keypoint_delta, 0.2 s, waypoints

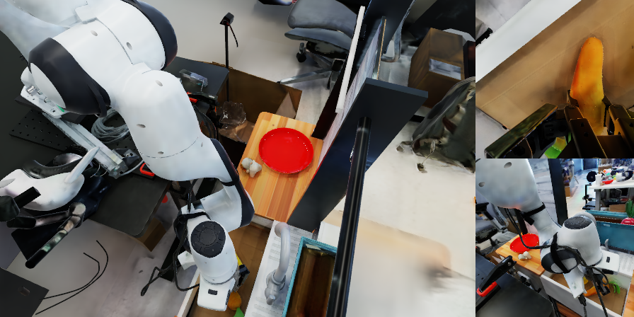R -23 884 110, 10 98 -16, 83 0 55, 24. Camera 914, 0 84 54, 100 0 0

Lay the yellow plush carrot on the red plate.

R500479500521500513480500486
